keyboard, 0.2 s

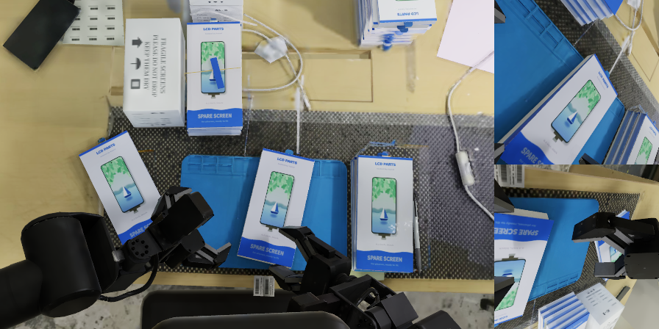R 58 963 55, -66 56 50, 21 -50 84, 65. L -61 971 110, 54 74 40, 59 0 -81, 106. Camera 1013, 0 98 20, 100 0 0

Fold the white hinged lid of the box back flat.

R> d1 r17 w4
